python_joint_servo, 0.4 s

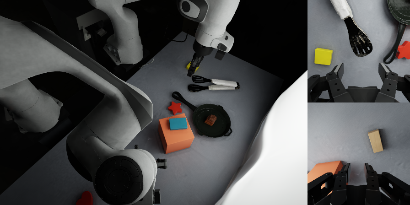R joints -27 16 38 -135 13 141 -2, 467 -106 105, -15 28 -95, -70 -71 -10, 28. L joints -22 -12 35 -160 7 144 -54, 343 308 119, -10 -7 -99, 28 -96 4, 66. Camera 585 -200 701, -36 39 -84, 73 68 0
right.servo_j([-0.474, 0.279, 0.657, -2.358, 0.231, 2.463, -0.032])
right.gripper.move(0.028)
left.servo_j([-0.388, -0.208, 0.619, -2.793, 0.122, 2.506, -0.950])
left.gripper.move(0.066)

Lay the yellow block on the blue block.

right.servo_j([-0.405, 0.250, 0.591, -2.443, 0.000, 2.592, -0.032])
right.gripper.move(0.041)
left.servo_j([-0.265, -0.234, 0.692, -2.879, 0.278, 2.626, -0.778])
left.gripper.move(0.067)
